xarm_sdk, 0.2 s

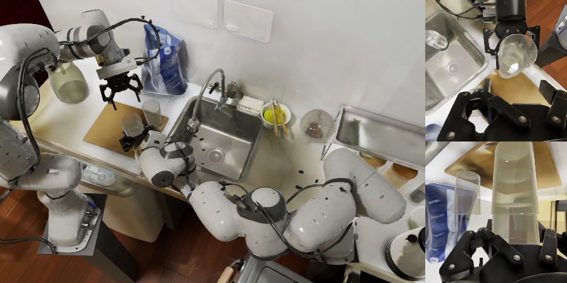R 292 278 141, 79 48 -38, -53 85 -1, 75. L 342 293 227, -45 -24 -86, -45 89 -2, 88. Camera -428 -56 1222, 53 2 -85, 4 -100 0
right.set_servo_cartesian([291.9, 278.2, 140.9, -178.7, 67.8, -147.0])
right.set_gripper_position(714)
left.set_servo_cartesian([342.4, 292.9, 227.2, -178.9, -30.7, -153.7])
left.set_gripper_position(843)

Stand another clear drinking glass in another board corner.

right.set_servo_cartesian([291.9, 278.4, 140.9, -178.7, 67.8, -147.1])
right.set_gripper_position(326)
left.set_servo_cartesian([336.9, 299.3, 236.4, -179.9, -30.1, -154.9])
left.set_gripper_position(850)
